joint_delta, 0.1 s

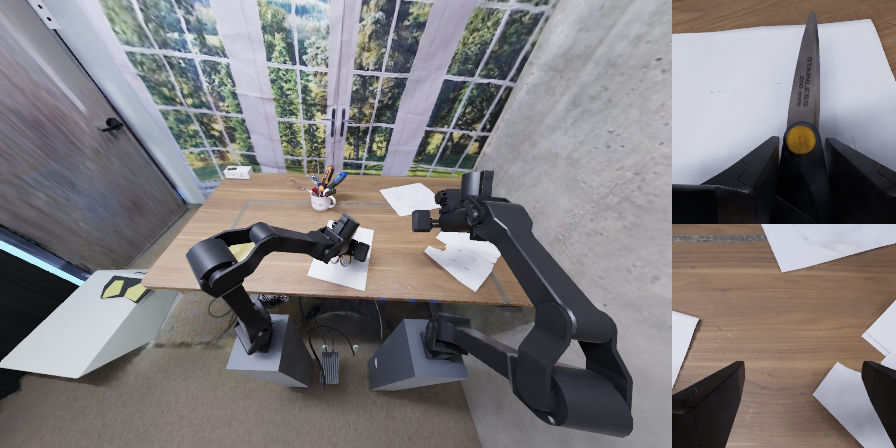R joints -6 61 57 -45 -4 -5, 295 -270 198, 66 0 -75, 0 -100 1, 65. L joints -44 94 45 1 -15 -16, 319 0 49, 65 -27 -71, -39 -92 -1, 20. Camera -121 29 626, 68 2 -73, 3 -100 0

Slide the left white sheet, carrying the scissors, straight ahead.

R500500500500500500501 L495533476555496498480
